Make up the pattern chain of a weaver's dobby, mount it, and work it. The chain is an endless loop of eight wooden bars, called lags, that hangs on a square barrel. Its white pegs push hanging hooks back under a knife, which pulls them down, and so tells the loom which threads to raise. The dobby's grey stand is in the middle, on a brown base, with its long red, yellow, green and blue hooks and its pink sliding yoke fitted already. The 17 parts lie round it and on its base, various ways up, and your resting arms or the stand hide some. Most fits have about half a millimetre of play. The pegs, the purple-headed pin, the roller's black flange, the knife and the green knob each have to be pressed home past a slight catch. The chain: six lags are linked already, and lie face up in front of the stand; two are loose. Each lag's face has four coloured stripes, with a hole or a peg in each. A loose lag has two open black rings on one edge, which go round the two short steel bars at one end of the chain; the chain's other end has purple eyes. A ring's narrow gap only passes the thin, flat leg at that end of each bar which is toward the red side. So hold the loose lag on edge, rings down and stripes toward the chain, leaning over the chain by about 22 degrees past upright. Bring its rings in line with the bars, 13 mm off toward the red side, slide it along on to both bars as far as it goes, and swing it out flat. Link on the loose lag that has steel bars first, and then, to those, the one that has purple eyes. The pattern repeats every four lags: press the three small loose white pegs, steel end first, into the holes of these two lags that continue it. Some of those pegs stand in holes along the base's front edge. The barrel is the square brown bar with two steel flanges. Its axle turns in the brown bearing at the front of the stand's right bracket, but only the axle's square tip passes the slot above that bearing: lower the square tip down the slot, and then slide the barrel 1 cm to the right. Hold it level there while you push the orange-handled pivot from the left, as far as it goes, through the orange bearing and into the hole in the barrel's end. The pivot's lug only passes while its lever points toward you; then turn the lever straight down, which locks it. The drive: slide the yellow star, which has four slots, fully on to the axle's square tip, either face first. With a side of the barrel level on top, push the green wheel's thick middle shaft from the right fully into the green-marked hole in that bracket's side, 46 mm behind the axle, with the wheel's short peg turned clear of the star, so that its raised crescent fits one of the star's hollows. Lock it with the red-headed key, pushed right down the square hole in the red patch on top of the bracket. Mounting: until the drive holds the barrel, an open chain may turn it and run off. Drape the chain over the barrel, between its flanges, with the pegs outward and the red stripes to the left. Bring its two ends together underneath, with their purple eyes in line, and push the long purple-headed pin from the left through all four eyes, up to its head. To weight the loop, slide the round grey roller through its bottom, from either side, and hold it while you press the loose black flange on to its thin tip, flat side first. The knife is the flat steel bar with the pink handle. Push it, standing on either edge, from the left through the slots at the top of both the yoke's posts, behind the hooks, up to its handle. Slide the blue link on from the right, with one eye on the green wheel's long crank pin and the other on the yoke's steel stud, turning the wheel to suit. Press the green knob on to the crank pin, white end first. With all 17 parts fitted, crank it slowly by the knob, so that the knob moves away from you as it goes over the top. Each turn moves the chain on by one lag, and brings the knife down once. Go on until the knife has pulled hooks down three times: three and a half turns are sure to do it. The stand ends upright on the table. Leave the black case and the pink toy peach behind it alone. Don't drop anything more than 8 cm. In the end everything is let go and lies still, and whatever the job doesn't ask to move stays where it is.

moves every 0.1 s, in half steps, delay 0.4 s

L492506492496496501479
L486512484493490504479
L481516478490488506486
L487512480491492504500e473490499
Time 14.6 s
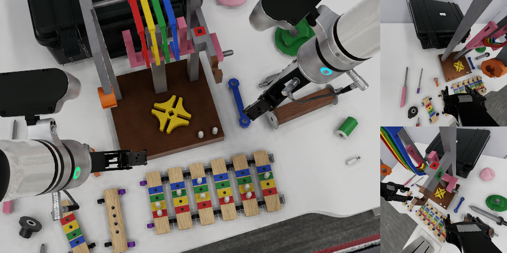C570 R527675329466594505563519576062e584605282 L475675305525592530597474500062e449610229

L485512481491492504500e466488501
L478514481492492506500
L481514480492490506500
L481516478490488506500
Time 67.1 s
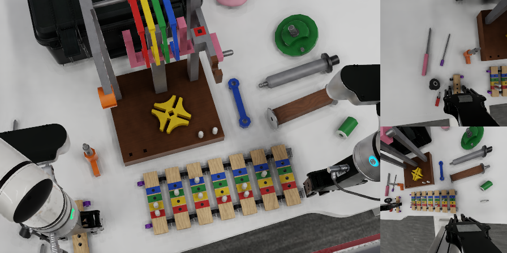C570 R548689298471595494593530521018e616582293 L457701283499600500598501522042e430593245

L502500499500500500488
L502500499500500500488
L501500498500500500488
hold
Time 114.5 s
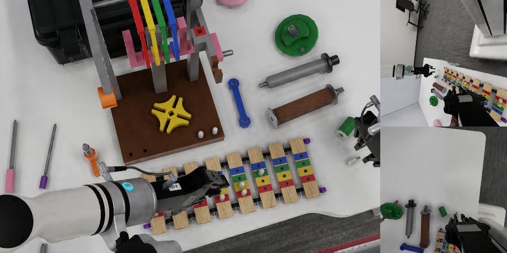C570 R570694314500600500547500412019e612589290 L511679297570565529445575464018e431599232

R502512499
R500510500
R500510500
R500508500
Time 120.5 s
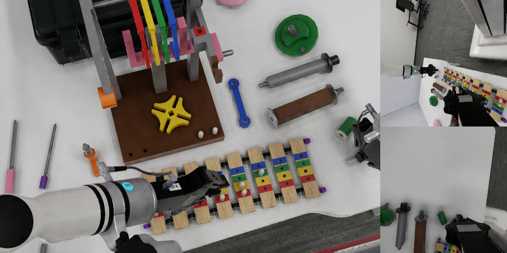C570 R571701315500600500549500413003e609592289 L511679297570565529445575464018e431599232

R474490490496514507498
R476492489496512507498
R477496487496512507498
R475498487496516507498
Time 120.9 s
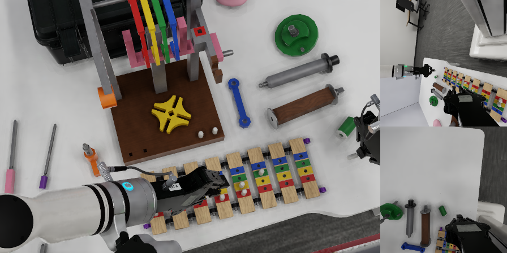C570 R568693314498600499544500410003e612589290 L511679297570565529445575464018e431599232

R473498486496516507498
R471498486496514507498
R476498489496512507498
R476498489496512507498
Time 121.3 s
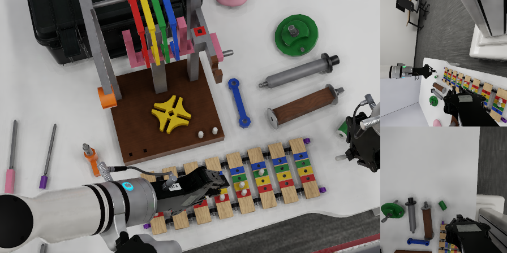C570 R563691312492600497535500406003e612590290 L511679297570565529445575464018e431599232

R476498489496514507498
R473498486494514507498e494518484
R471496486494516507498e495518482
R477498487496514507498
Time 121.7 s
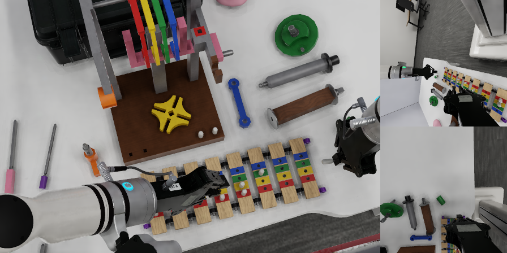C570 R558691310487599495526499404003e611592288 L511679297570565529445575464018e431599232

R479498488496512507498
R478498490496514507498
R472498488494514507498
R470498487494514507498
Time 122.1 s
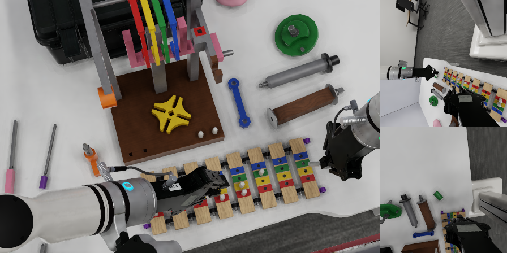C570 R552690308482598493517497401003e610594286 L511679297570565529445575464018e431599232

R476498489494512507498
R476498489494512507498
R476498489494514507498
R472498488494514507498
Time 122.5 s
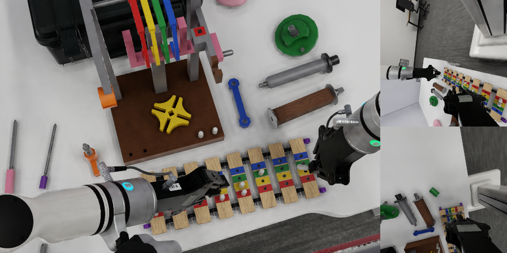C570 R547690306477597492508494400003e610596284 L511679297570565529445575464018e431599232

R473498486492514506498
R476496489494512507498
R478498490494514507498
R476498489492514506498
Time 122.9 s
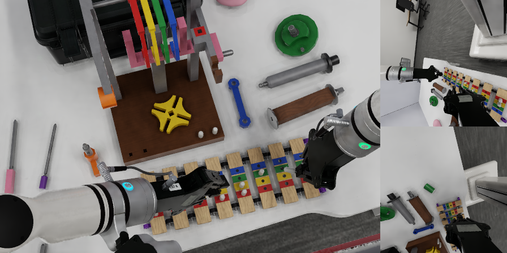C570 R542689304472595491500490400003e608597283 L511679297570565529445575464018e431599232

R472498488492514506498
R472496488492514506498
R476498489493512504498
R479498492495510505498
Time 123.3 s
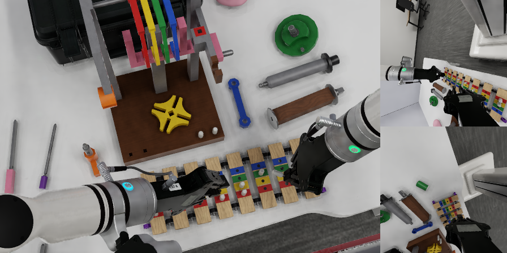C570 R537688302466594489491486401003e607599281 L511679297570565529445575464018e431599232

R481498493495510505498
R481498493495510505498e492514483
R484498491495510505498e490512483
R486500490495508505498
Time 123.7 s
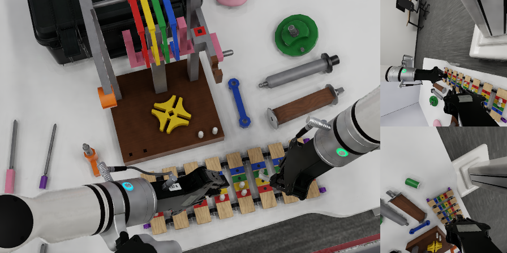C570 R532688300462592488484480403003e605601280 L511679297570565529445575464018e431599232

R490500493495508503498
R488500497495508503498
R489500495497506503498
R493500496
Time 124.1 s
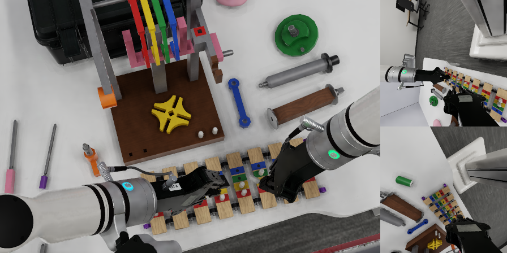C570 R528687299458590487479476405003e604603278 L511679297570565529445575464018e431599232

R493500496498504501498
R494500498498506501498
R492498498498506501498
R494500498
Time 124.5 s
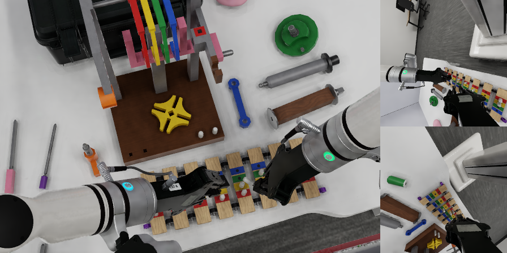C570 R526687298456589487475474407003e603604277 L511679297570565529445575464018e431599232

R494500498498504501498
R496500499
R496498499498504501498
R495500496
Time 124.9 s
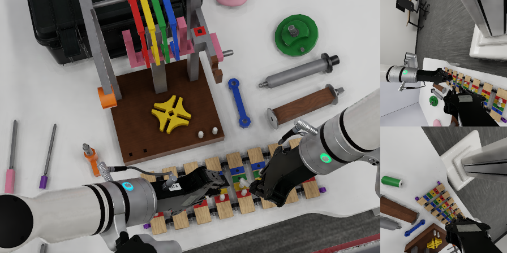C570 R524687297455588487473472408003e603604276 L511679297570565529445575464018e431599232

R495500496498504501498
R495500496498506501498
R497500497498506501498
R496500499
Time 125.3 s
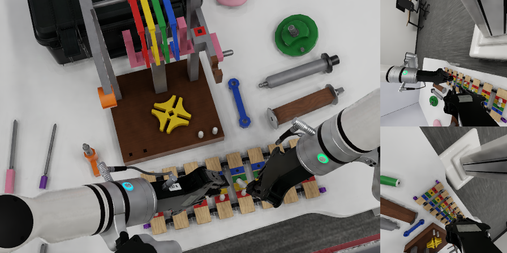C570 R523687297454588486472471409003e602604276 L511679297570565529445575464018e431599232

R496500499498504501498
R496500499
R498500499
hold
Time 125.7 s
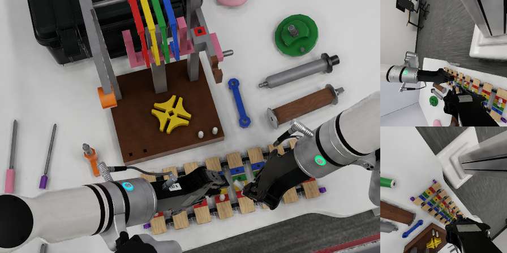C570 R522687296452587486470469410003e602605275 L511679297570565529445575464018e431599232

hold
hold
hold
L504504501500502500500
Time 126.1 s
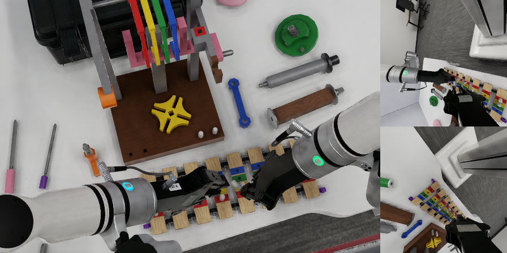C570 R521687296452586486469468410003e602605275 L511679297570565529445575464018e431599232

L510508503
L513510506499502498500
L511508505
L509508505498502499500
L509506505
L509504505498502499500
L507504504
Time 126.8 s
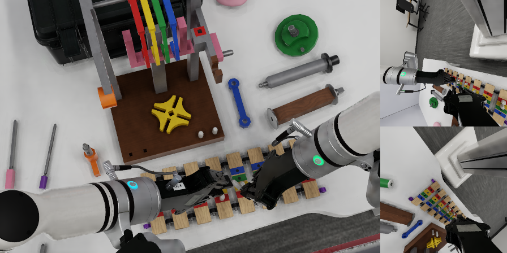C570 R521687296452586486469468411003e602605275 L513680297571565527445575464018e433600234

L507504504
L506504502
L506504502
L505504504
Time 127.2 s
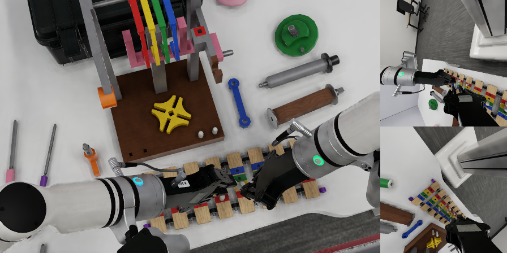C570 R521687296452586486469468411003e602605275 L514682298571565526444575464018e435601235

L505504504501502498500
L505504504
L503504503
L505502504
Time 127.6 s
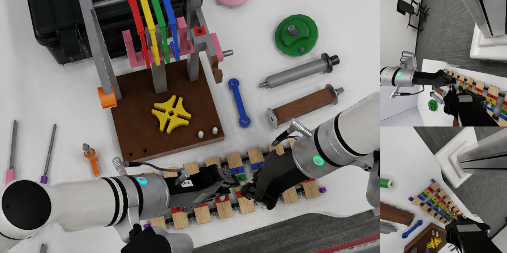C570 R521687296452586486469468411003e602605275 L515683298571565525444575464018e436602236

L505502504
L506502502
L505504504
L505504504
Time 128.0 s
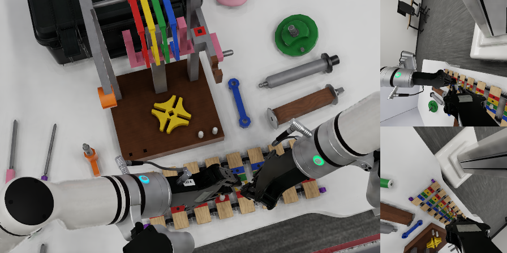C570 R521687296452586486469468411003e602605275 L516684299572565525445575464018e438602237

L505502504
hold
hold
hold
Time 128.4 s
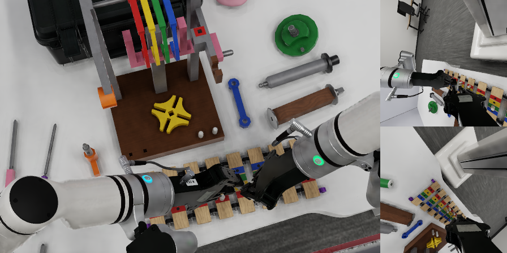C570 R521687296452586486469468411003e602605275 L517684299572565525444575464018e438603237

hold
L499500502500500500483
L499500502500500500483
L500500500500500500492
L498500499500500500495
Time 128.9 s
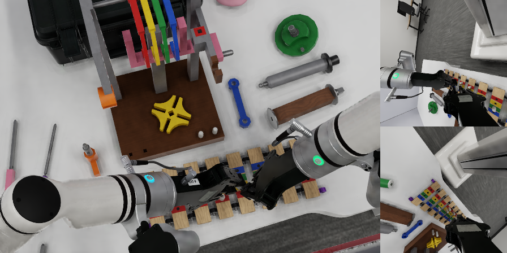C570 R521687296452586486469468411003e602605275 L518685299572565525445575464018e439603238

L498500499500500500495
L498500499500500500495
hold
hold
